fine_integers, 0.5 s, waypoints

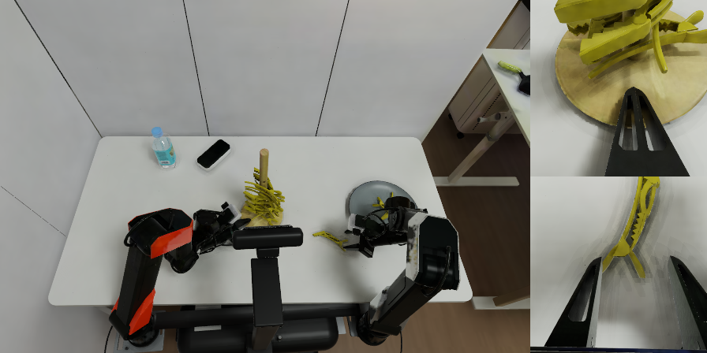R 218 -271 26, 17 64 -75, 97 -26 0, 45. L 285 37 15, 54 -76 -37, -82 -57 -2, 0. Camera -151 5 953, 54 -2 -84, -1 -100 2
21768,-27092,2581,-20512,-15767,-7844,4468,28465,3654,1529,19901,-10518,13621,0

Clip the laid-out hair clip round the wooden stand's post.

20937,-26741,870,-20977,-14793,-8457,4104,27881,4240,-473,20507,-10710,12873,0
